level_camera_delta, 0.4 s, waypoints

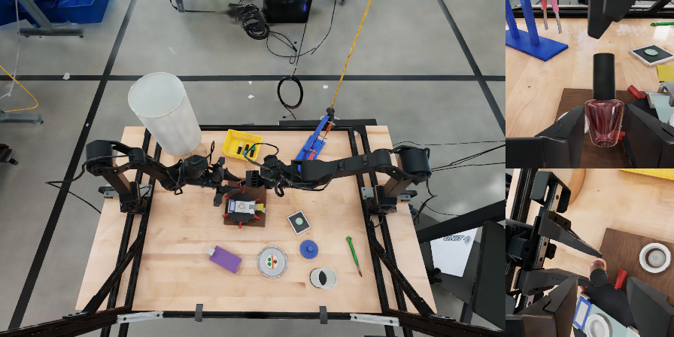R -5 799 318, -68 69 26, 73 63 25, 33. L -60 848 321, 93 36 -2, -1 -2 -100, 26. Camera 932, -1 91 41, 100 1 0

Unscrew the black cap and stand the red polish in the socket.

R487510502499499496501 L500499500500499500485
